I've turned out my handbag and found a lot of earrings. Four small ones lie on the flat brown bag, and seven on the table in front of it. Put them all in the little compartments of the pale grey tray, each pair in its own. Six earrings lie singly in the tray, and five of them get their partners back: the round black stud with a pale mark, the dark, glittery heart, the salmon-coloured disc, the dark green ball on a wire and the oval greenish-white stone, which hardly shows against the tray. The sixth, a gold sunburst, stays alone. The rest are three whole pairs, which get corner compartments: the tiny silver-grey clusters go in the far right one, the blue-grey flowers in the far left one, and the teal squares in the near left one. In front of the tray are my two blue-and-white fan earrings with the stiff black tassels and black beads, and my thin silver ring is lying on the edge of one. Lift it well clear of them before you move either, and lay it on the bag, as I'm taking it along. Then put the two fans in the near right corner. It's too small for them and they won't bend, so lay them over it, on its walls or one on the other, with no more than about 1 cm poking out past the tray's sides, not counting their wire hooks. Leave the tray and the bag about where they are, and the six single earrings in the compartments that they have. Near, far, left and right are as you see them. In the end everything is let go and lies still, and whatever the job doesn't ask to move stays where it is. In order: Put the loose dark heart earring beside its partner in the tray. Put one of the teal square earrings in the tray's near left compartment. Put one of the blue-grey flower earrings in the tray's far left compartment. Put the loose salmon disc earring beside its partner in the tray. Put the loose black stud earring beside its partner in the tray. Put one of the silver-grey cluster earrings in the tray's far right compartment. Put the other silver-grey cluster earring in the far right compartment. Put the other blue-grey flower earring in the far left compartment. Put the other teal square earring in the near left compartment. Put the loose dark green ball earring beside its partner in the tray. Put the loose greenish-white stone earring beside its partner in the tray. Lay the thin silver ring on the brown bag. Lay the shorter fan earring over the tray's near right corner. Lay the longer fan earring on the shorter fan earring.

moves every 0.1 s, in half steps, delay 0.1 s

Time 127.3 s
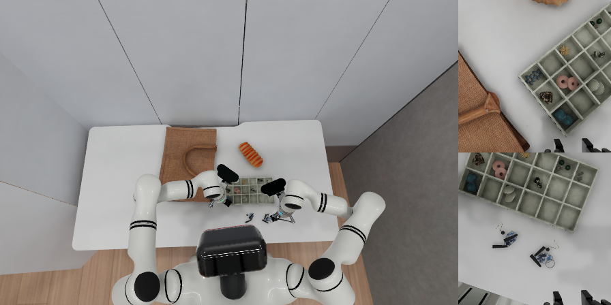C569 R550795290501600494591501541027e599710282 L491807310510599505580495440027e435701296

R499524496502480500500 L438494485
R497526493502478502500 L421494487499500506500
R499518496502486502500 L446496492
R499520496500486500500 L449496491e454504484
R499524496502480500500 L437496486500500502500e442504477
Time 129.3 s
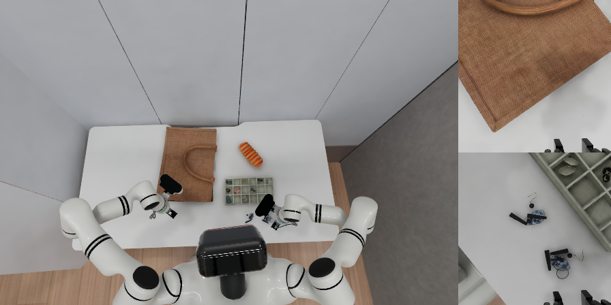C569 R551813288500600500556500583027e599716279 L433803297501600501580500440027e393691274

L475498493
L475498493
L475498493
L481498494
L485498495
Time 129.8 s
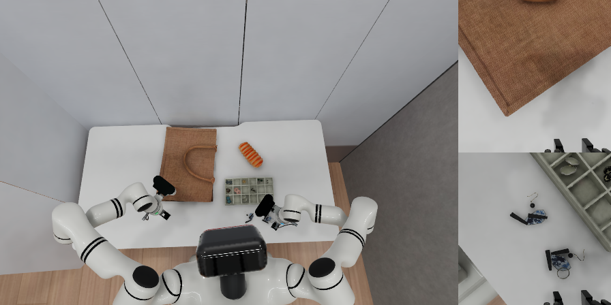C569 R550814288500600500556500583027e599716278 L428802296500600501580500440027e391689271

L485498495
L485498495498500502500
L485498495
L488500497e494506490
L494500499e495506493
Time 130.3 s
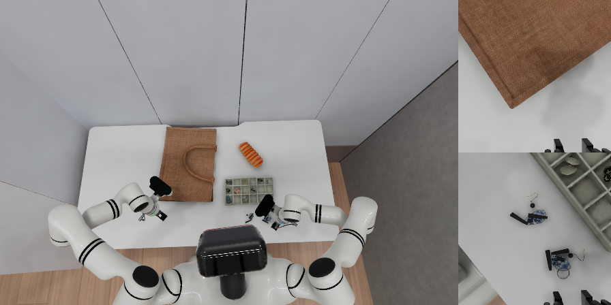C569 R550814288500600500556500583027e599716278 L425802295500600500580500440027e389688270

hold
hold
hold
R495518505
R490534508
R490536508
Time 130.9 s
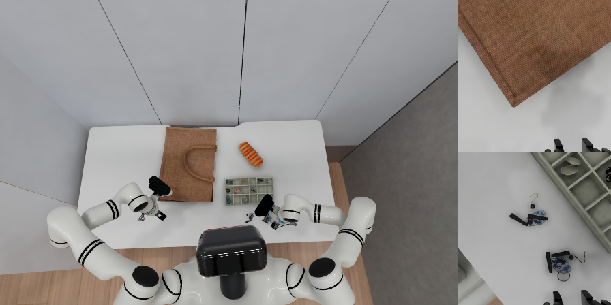C569 R550817289500600500556500583027e598717278 L424802295500600500580500440027e389689269

R493524505
R495520503
R498520502
R500518502
R500516502
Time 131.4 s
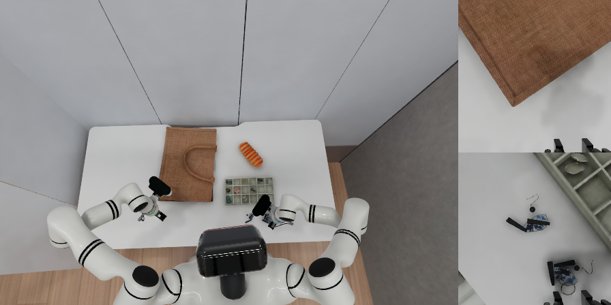C569 R548822290499600500556500583027e596721278 L424802295500600500580500440027e389689269

R500514502
R498514502
R498510502
R500508500
R502506500
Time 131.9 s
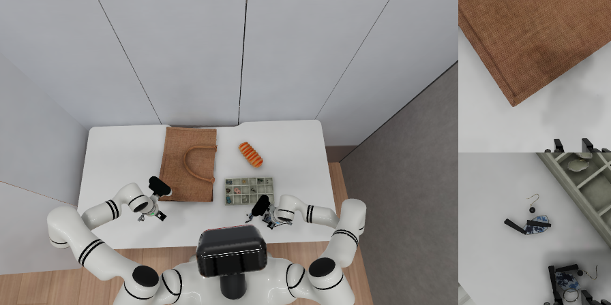C569 R548825290499600500556500583027e595722278 L424802295500600500580500440027e389689269

R502504500
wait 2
R502502502
R502502502
R502502502
R502502500
R502502500
R502502502
R502502502
R502502502
R502502500
R502502500
R502504502500502498473
R502504502500502498473
